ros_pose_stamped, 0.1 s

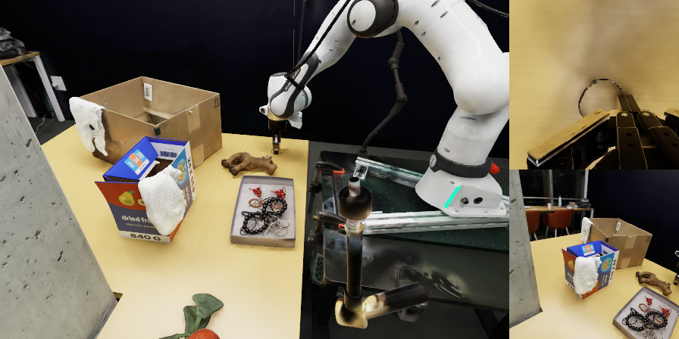R 537 -348 15, -1 1 -100, -8 100 1, 3. Camera 404 752 683, 17 -80 -57, -98 -21 0
pose: {position: {x: 0.5375, y: -0.3480, z: 0.0151}, orientation: {x: 0.038, y: -0.999, z: -0.005, w: 0.005}}
gripper: {position: 0.0030}

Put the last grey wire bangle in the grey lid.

pose: {position: {x: 0.5348, y: -0.3284, z: 0.0840}, orientation: {x: 0.038, y: -0.999, z: -0.002, w: 0.002}}
gripper: {position: 0.0002}
